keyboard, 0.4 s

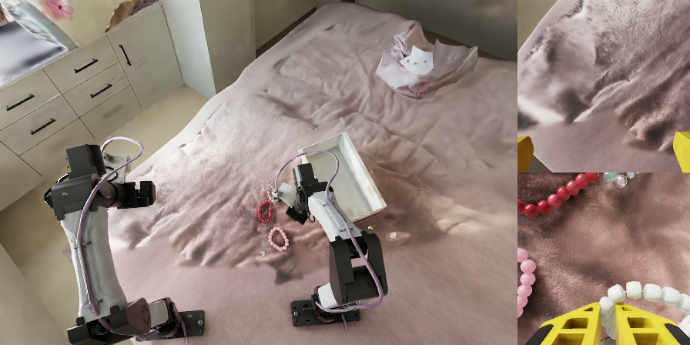R 110 905 427, -13 96 24, 60 -12 79, 8. L -351 673 369, -5 88 48, 100 1 9, 94. Camera 979, -2 84 54, 100 2 0

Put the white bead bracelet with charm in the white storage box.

R> d2 r13 s1 i3 j1 x4
